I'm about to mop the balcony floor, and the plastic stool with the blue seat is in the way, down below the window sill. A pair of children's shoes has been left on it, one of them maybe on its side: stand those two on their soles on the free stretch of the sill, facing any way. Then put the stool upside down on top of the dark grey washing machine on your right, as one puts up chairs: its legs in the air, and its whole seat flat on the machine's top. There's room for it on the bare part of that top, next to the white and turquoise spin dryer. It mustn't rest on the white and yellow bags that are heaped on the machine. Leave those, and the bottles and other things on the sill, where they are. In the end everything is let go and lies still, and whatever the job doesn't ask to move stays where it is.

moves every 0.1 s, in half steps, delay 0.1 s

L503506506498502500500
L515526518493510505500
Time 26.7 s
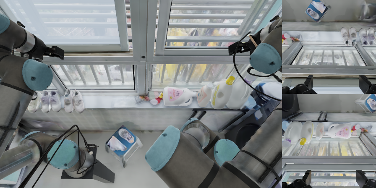C558 R606630383502587550400501502087 L399635383500588547400500499088

L530558538483520511500
L550598557472532517500
L570644574461546522500
L588688583449560526500
L600728583440572530500
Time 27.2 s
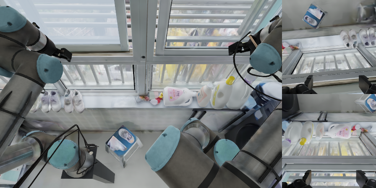C558 R606630383502587550400501502087 L404645389499593538401494511088

L581688562451560524500
L585714551445566523500
L588740535439572522500
L571696523450558518500
L574728507442566517500
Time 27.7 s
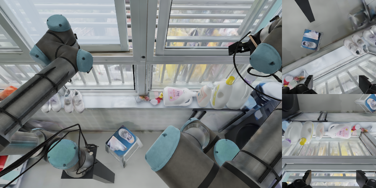C558 R606630383502587550400501502087 L417677399494599511412490546088

L571752487435572514500
L556704483447558510500
L553728465441564509500
L546738444434568508500
L540754423428572507500
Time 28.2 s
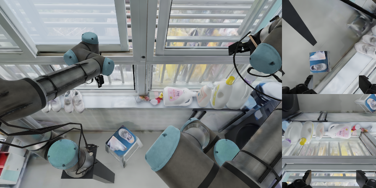C558 R606630383502587550400501502087 L427710398486598484433503574088

L530700433442556505500
L520692420444554503500
L511676415445548501500
L504666412447546500500
L499644417453540499500
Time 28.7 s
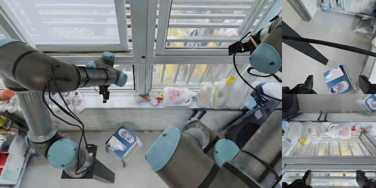C558 R606630383502587550400501502087 L431742387475588460458527587088

L498610434463530498500
L497572454475520498500
L498542472486510498500
L498522484492506499500
L499510492
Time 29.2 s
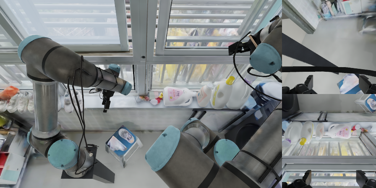C558 R606630383502587550400501502087 L431757378469580449471543586088

L499506496
hold
hold
hold
hold
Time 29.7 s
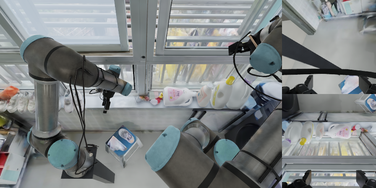C558 R606630383502587550400501502087 L431758377468579448472544585088

L505504503
L512520510502502498500
L524542523505506493500
L540572536506512489500
L556604548510518484500
L572636556511524480500
L585666562515530477500
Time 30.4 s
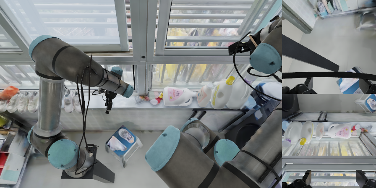C558 R606630383502587550400501502087 L435766381469582451477543587088

L595694562516534473500
L602716559518540471500
L603734551519544469500
L579684536514534475500
L577692526516536475500
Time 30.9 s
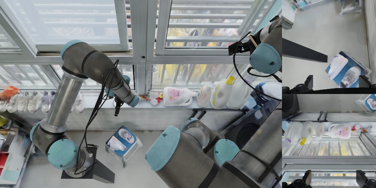C558 R606630383502587550400501502087 L449795389473589464499538593088

L573702515516538475500
L576722504518542471500
L572738493519548469500
L563742478521550468500
L553734463521550468500
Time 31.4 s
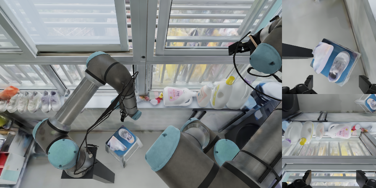C558 R606630383502587550400501502087 L460827391480595476524528593088

L539722451522550470500
L525704443522548472500
L512682437520544475500
L502658437519540477500
L494634438517536479500
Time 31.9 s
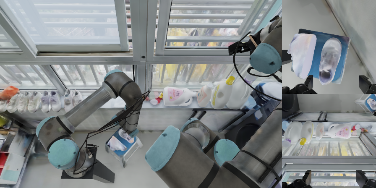C558 R606630383502587550400501502087 L466860384490599491550513586088

L489610445515530481500
L489584453512524486500
L490560465508518489500
L493536479505512493500
L496520488503506495500
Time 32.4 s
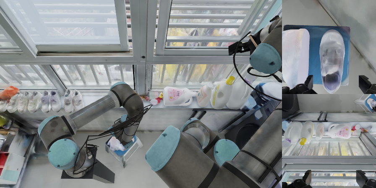C558 R606630383502587550400501502087 L464875376498600498562503578088

L499510496
L500504500
hold
hold
hold
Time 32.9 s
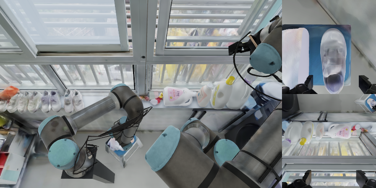C558 R606630383502587550400501502087 L464878375500600499564501577088

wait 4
L500512500
L500524500
L500536500
L500544500
L500548500
L500548500
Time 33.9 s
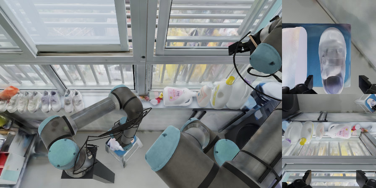C558 R606630383502587550400501502087 L464881375500600500564500577088

L498546500
L498546500
L498548500
L498548500
L498550500
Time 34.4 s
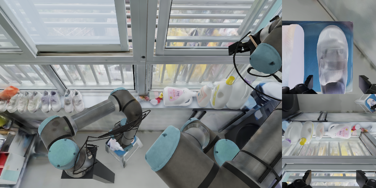C558 R606630383502587550400501502087 L464888376500600500564500577088

L498550502
L500550502
L500548500
L500536500500500500460
L498524498500500500460
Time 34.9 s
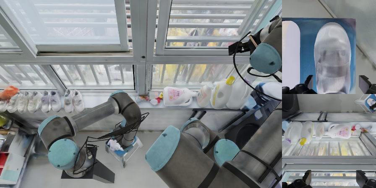C558 R606630383502587550400501502087 L464895376500600500564500577088

L498514498500500500460
L498506498
L498504498500500502460
L500502500500500502460
L499494496500500502460
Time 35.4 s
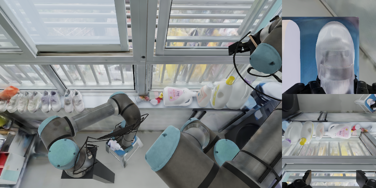C558 R606630383502587550400501502087 L464897376500600500564500577056

L499496496500500502460
L499496496500502502460
L499498496
hold
hold
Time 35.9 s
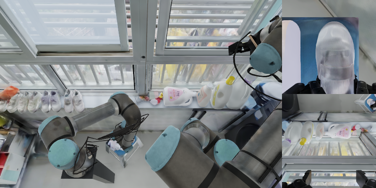C558 R606630383502587550400501502087 L464897375500600500564500577056

hold
L500486498
L500474498
L500464498
L502454500
L504450501
L504448501
L504448501
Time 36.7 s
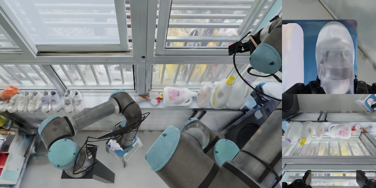C558 R606630383502587550400501502087 L464892375499600500565501576056

L504454501
L502466502
L502478502
L502486500
L502492500
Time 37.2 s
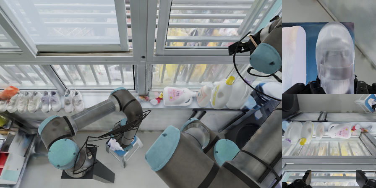C558 R606630383502587550400501502087 L464887375499600500565501576056

L502494500
L502496502
hold
hold
hold
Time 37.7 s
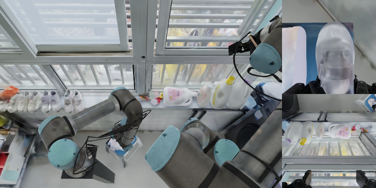C558 R606630383502587550400501502087 L464885375499600500565501576056

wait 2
L499492506500496500490
L494462523498490500490
L483416547496482503490
L465362570495472505490
L441310588493462507490
L414266595491456507490
L422308573493464505490
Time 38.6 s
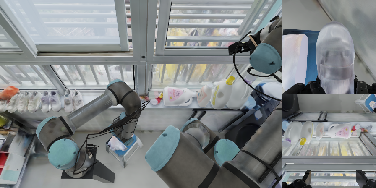C558 R606630383502587550400501502087 L461871383498600498557503582056

L401290562491460506490
L381280543491458506490
L401324528493466505490
L387314516493464505490
L383322500493466505490
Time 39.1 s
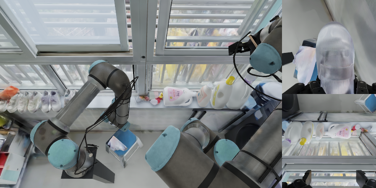C558 R606630383502587550400501502087 L447840393496600493539508592056

L385334490493466505490
L402364485495472505490
L431408487496480503490
L458446488498488502490
L477472494498494500490
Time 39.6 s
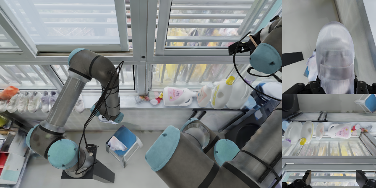C558 R606630383502587550400501502087 L433818392495599489525512596056

L487486496
L493494497
L496496499
hold
hold
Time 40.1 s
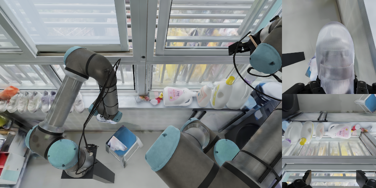C558 R606630383502587550400501502087 L430815391495599488522513597056

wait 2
L494500525502496500490
L472492590508486497490
L434476672513474494490
L387452743519464493490
L396454711517470495490
L368440715517468495490
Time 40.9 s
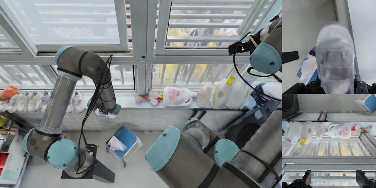C558 R606630383502587550400501502087 L424813407498600492514508599056

L378442675516474498490
L407454626512480498490
L436468581508488499490
L464482544504494499490
L483490523
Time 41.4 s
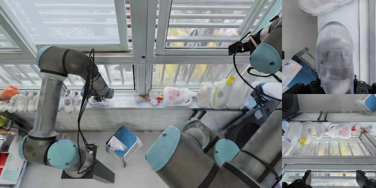C558 R606630383502587550400501502087 L408806431500600499501501600056

L492496513
L497498509
L499498506
hold
hold
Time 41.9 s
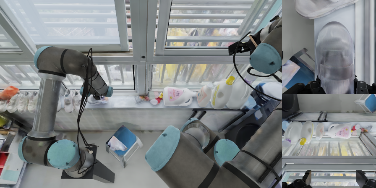C558 R606630383502587550400501502087 L406805433500600499501501600056

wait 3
L502512498
L502524500
L502536500
L500548500
L500552500
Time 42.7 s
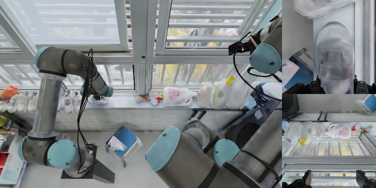C558 R606630383502587550400501502087 L407806434500600500501500600056

L500554500
L500542500
L500530498500500500525
L500520498500500500525
L500512498500500500525
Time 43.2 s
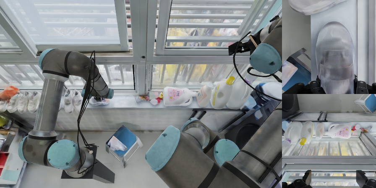C558 R606630383502587550400501502087 L407812434500600500501500600055

L500508498500500500525
L500506498500500500521
L500504498500500500505
L500504498
hold
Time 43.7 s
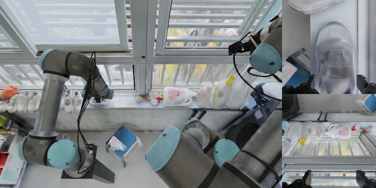C558 R606630383502587550400501502087 L407814434500600500501500600080

hold
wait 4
L500486498
L500474498
L499462496
L500454498
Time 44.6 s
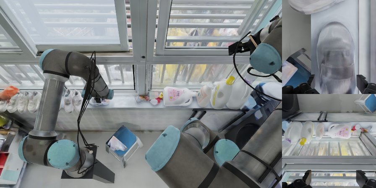C558 R606630383502587550400501502087 L407813433500600500501500600081

L500450498
L500448498
L500458498
L500456498500500500507
L501456496500500500507
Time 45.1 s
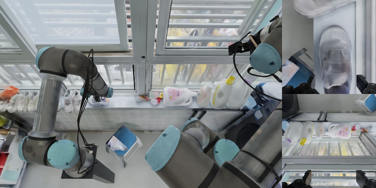C558 R606630383502587550400501502087 L406806433500600500501500600081

L501454496500500500507
L501450496500500500507
L501448496
L499448496
L500456498
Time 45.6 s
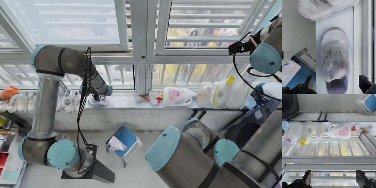C558 R606630383502587550400501502087 L407801433500600500501500600088

L500470498
L500480500
L500488500
L500492500
L500496500
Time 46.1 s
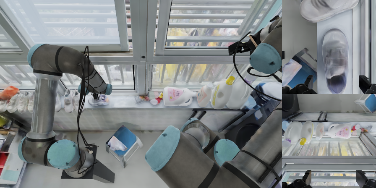C558 R606630383502587550400501502087 L407796432500600500501500600088

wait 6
L514508486500502500500
L549526450500512500500
L588544403502524500500
L615556356504534499500
L619556333504538499500
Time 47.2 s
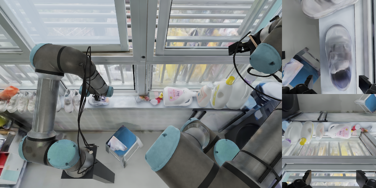C558 R606630383502587550400501502087 L412797427500600500505500600088

L600544349504536499500
L567528388502526500500
L537518429502516500500
L518510461500508500500
L507506481
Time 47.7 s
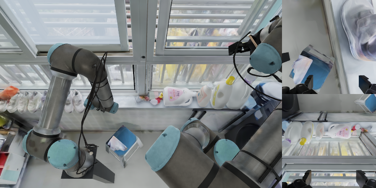C558 R606630383502587550400501502087 L425803409501600502520498598088

L502504489
L501504494
L501504496
hold
hold
